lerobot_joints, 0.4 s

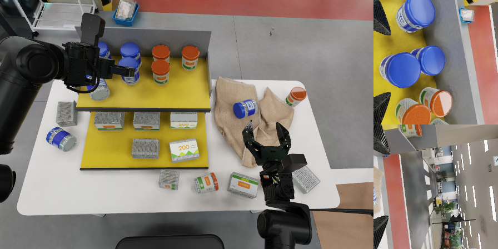R joints 18 -2 -13 -120 -16 8 9, 503 -311 210, 100 0 0, 0 -99 -15, 95. L joints -69 34 -42 -78 83 69 30, 674 183 250, 64 -20 -74, -29 -96 1, 90. Camera 149 -2 866, 44 -6 -89, -2 -100 6
{"right_j1.pos": 17.9, "right_j2.pos": -2.4, "right_j3.pos": -12.9, "right_j4.pos": -119.9, "right_j5.pos": -16.0, "right_j6.pos": 8.0, "right_j7.pos": 9.1, "right_grip.pos": 100, "left_j1.pos": -69.0, "left_j2.pos": 34.2, "left_j3.pos": -42.3, "left_j4.pos": -78.0, "left_j5.pos": 83.3, "left_j6.pos": 69.2, "left_j7.pos": 29.9, "left_grip.pos": 95}

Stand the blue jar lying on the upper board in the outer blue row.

{"right_j1.pos": 17.9, "right_j2.pos": -2.4, "right_j3.pos": -12.9, "right_j4.pos": -119.9, "right_j5.pos": -16.0, "right_j6.pos": 8.0, "right_j7.pos": 9.1, "right_grip.pos": 100, "left_j1.pos": -81.6, "left_j2.pos": 40.2, "left_j3.pos": -61.6, "left_j4.pos": -72.9, "left_j5.pos": 59.8, "left_j6.pos": 66.4, "left_j7.pos": -14.6, "left_grip.pos": 100}
